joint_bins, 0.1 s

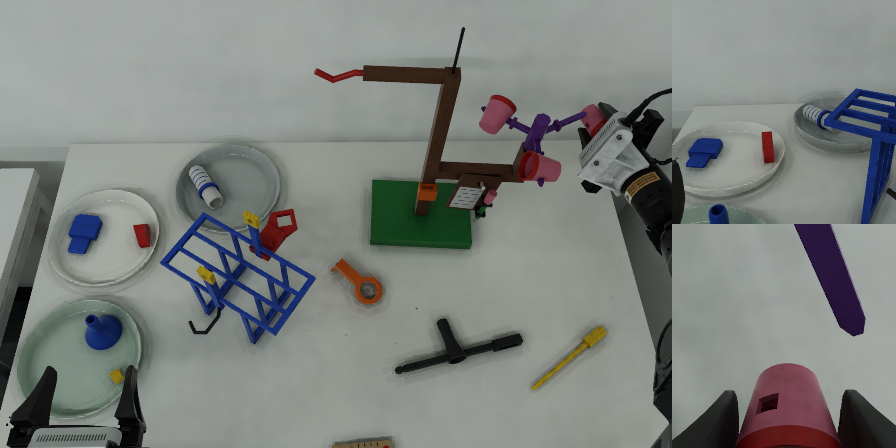R joints -21 117 -77 -58 -41 -21, 563 -388 208, 97 20 -17, 23 -36 90, 41. L joints -2 -1 0 5 9 -7, 185 298 199, 100 1 -8, 1 -100 -2, 89. Camera -12 5 912, 50 0 -87, 0 -100 0

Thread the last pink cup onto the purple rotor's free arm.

128 128 128 129 128 128 82 128 128 128 128 128 128 255
